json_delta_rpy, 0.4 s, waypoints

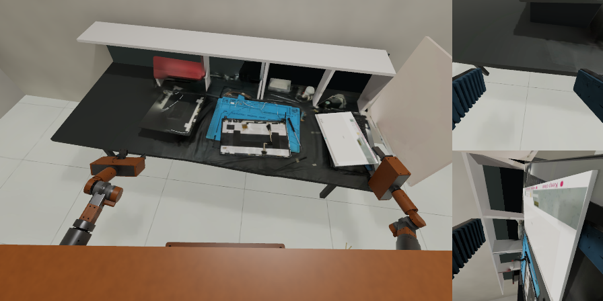R 561 -615 73, 98 4 -21, -21 -5 -98, 88. L 548 396 77, 77 1 -64, -1 -100 -3, 88. Base. Camera 62 3 838, 57 0 -82, 1 -100 1

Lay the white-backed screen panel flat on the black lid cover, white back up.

{"right": {"position": {"x": 9.2, "y": 0.1, "z": -1.3}}, "left": {"position": {"x": 0.2, "y": 0.1, "z": 0.2}, "rotation": {"roll": 0.0, "pitch": -0.1, "yaw": 0.1}}, "base": {"forward": -0.1, "left": 0.0, "turn_left": 0.0}}
